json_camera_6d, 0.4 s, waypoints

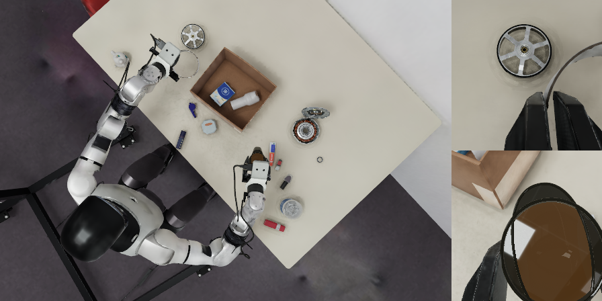R 102 31 1057, 10 -81 58, 99 12 0, 55. L -156 -303 1032, 40 -62 68, 76 63 12, 6. Camera 1186, 0 -5 -100
{"right": {"position": [0.102, 0.031, 1.057], "rotation": [0.070, -0.580, -0.812, 0.993, 0.120, 0.000], "gripper": 0.055}, "left": {"position": [-0.156, -0.303, 1.032], "rotation": [0.503, -0.467, -0.727, 0.765, 0.632, 0.123], "gripper": 0.006}}

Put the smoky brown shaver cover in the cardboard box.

{"right": {"position": [0.091, -0.040, 1.028], "rotation": [0.119, -0.476, -0.871, 0.967, 0.253, -0.006], "gripper": 0.013}, "left": {"position": [-0.042, -0.247, 1.041], "rotation": [0.648, -0.122, -0.751, 0.512, 0.800, 0.312], "gripper": 0.000}}
